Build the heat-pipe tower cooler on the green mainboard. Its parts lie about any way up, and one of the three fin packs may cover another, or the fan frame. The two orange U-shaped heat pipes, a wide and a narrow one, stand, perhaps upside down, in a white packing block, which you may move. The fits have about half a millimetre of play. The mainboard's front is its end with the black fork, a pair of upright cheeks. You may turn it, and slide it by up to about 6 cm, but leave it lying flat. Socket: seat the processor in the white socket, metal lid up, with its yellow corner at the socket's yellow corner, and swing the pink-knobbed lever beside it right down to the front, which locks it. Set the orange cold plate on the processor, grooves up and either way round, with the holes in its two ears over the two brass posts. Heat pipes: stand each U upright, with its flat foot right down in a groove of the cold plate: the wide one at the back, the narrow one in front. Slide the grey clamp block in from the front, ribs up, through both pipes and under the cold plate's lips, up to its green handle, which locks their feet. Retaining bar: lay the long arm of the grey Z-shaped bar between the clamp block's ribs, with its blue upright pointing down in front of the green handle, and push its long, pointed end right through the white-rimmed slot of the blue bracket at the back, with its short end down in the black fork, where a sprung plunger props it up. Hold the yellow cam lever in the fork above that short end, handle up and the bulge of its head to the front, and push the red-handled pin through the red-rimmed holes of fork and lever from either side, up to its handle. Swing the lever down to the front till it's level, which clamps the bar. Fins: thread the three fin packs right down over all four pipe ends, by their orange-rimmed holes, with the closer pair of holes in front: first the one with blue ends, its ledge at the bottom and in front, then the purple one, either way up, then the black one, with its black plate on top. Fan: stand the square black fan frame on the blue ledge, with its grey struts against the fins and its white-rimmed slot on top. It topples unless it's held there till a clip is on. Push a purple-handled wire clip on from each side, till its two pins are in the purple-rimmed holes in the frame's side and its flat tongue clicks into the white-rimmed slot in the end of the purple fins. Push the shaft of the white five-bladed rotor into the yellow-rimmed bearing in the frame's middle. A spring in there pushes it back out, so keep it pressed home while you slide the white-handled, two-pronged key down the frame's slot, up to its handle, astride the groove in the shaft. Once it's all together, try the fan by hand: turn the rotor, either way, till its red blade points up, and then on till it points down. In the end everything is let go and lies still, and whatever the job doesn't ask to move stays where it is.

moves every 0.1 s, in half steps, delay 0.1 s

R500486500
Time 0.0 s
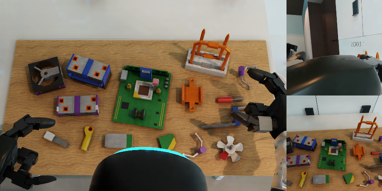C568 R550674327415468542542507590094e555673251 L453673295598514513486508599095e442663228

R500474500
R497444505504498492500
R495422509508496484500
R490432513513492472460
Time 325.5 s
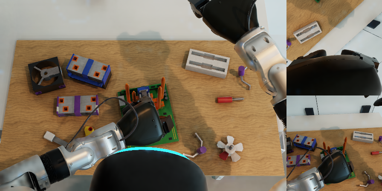C568 R529652355478589541426458552027e566639284 L502699319511586550598481510012e440664276

L497496505501498502509
L498496507503498500506
L497488502502498499505
L497480500503498498505
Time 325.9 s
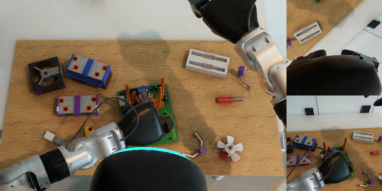C568 R529652355478589541426458552027e566639284 L501700318510586550598482510013e439664276

L497468493503498498505
L498460491
L498456488
L498456488
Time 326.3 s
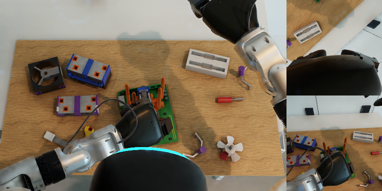C568 R529652355478589541426458552027e566639284 L500695316509586550598483511015e437663275

L501466494
L503478500
L501488504
L499490506
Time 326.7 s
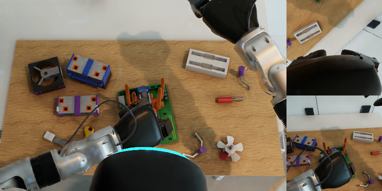C568 R529652355478589541426458552027e566639284 L500692314510586550598483511015e436662275

L501490507
L501492507
L501494504
L502494503
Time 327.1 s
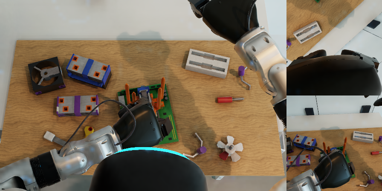C568 R529652355478589541426458552027e566639284 L500692315510586550598482511015e436662275

L501496502
hold
hold
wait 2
R510528490493514501518
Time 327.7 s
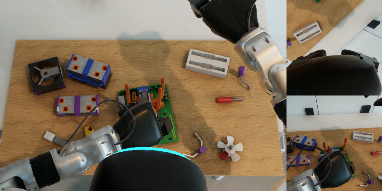C568 R529652355478589541426458552027e566640283 L500691315510586551598482511015e436662275

R519554479484526500518
R515546480487524500515
R515546480486524498511
R521558478483530498508
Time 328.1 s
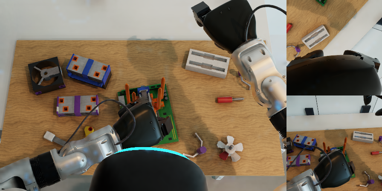C568 R532660352483592536434462565039e567643281 L500691315510586551598482511015e436662275

R518550481488524497506
R517550479488526497506
R518560475482528497505
R514550479486524498505
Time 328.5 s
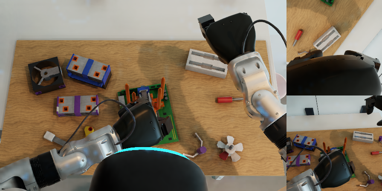C568 R535668349489595530444469577040e567646280 L500691315510586551598482511015e436662275

R517552479486524498505
R518562475483528498505
R514552479485522497505
R515552478485524497505
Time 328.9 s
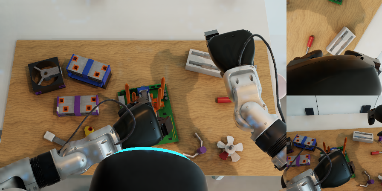C568 R539679345494598520459479589041e566650278 L500691315510586551598482511015e436662275

R520564474482528497505
R515554478486524498500
R521556478486526496500
R523564474483528495500
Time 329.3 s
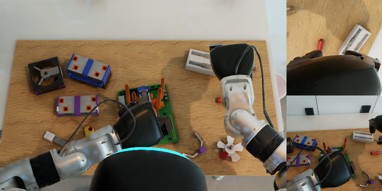C568 R542687342497599513473487595041e563654278 L500691315510586551598482511015e436662275

R520556477485524497500
R518554481489518496500
R512552486490514497500
R509552485492512496500
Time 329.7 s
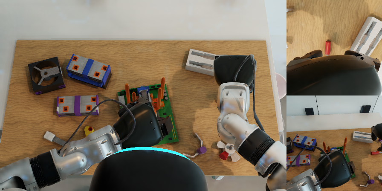C568 R545697339499600505485495599041e561657278 L500691315510586551598481511015e436662275

R507544487492510496500
R507540487493508498500
R504534489493506498500
R501524489494504499500
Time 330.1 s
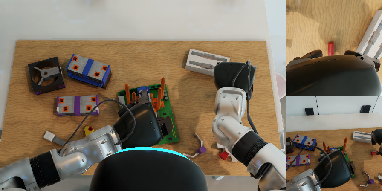C568 R546702338500600502492498600041e558659278 L500691315510586551598481511015e436662275

R498520491
R497522493
R497526493
R495526494
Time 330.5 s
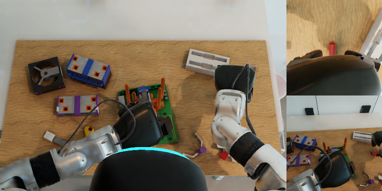C568 R547705337500600501493499600041e557660278 L500691315510586551598481511015e436662275

R495522494
R495516494
R495512494
R495510494
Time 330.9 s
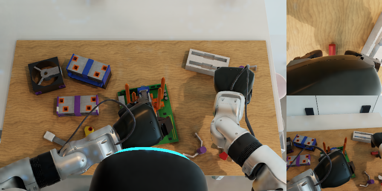C568 R547706337500600502493498600041e557661278 L500691315510586551598481511015e436662275

R494508492
R494508492
R494508492
R495506497
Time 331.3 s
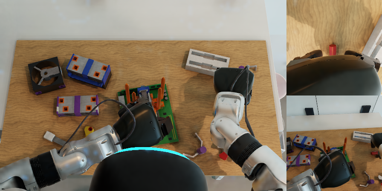C568 R546707337500600501493499600041e556661277 L500691315510586551598481511015e436662275

R496504498
hold
hold
hold
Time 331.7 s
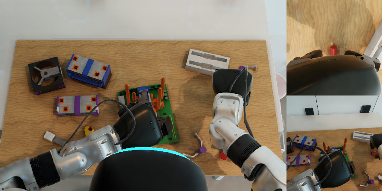C568 R546708337500600501492499600041e556662277 L500691315510586551598481511015e436662275

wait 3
R502504499
R503510500
R503514500
R503514500
R502512499500502500475
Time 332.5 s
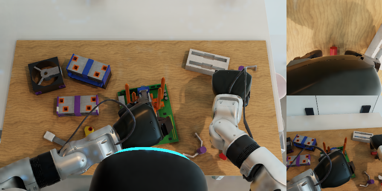C568 R546709337501600501491499600041e556662277 L500691315510586551598481511015e436662275

R500508500500502500475
R500506500498502501465
R502502499498502501474
R500500500500500503487
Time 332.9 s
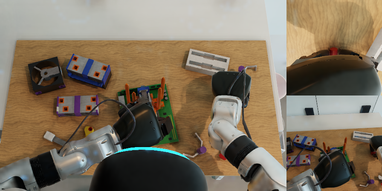C568 R546711337501600501492499600013e555663277 L500691315510586551598481511015e436662275

R500500500500500503492
R500500500500500503492
R500500500498500501492
hold
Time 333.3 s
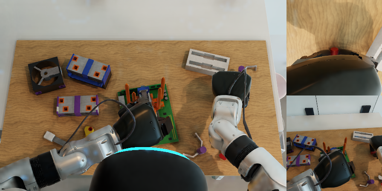C568 R546711337500600501492499600013e555663277 L500691315510586551598481511015e436662275

hold
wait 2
R502486499
R502474499
R503456495503486500492
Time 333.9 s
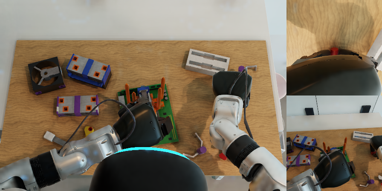C568 R547710336500600499492501600013e556662277 L500691315510586551598481511015e436662275

R507444492504472499492
R508454488504460499492
R500474484503454500492
R502488483502452503492
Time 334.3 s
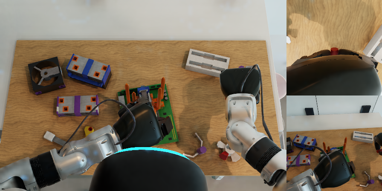C568 R550702333502600500473501596013e565656273 L500691315510586551598481511015e436662275

R506488485502452503492
R506492485501452504492
R508494484501454504492
R512496483501454504492
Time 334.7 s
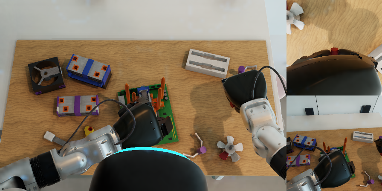C568 R552701330502600500447501585013e572651269 L500691315510586551598481511015e436662275

R516498482502456503492
R516500482501454502492
R518498483501454502492
R520498484503454500492
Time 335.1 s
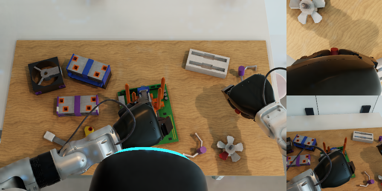C568 R555701327500600501425499566013e574646268 L500691315510586551598481511015e436662275

R522502480500456500492
R525504480500458500492
R528506480500458500492
R525516480500462500492
